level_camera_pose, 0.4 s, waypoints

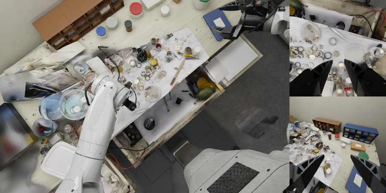R 281 661 373, -73 57 37, 44 -2 90, 80. L -99 827 88, 2 100 1, -58 2 -81, 44. Camera 895, 0 99 12, 100 0 0
R570665343427557537544498590080 L475707272502600501442502419044

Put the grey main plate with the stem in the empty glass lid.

L475707273500600501439500421044
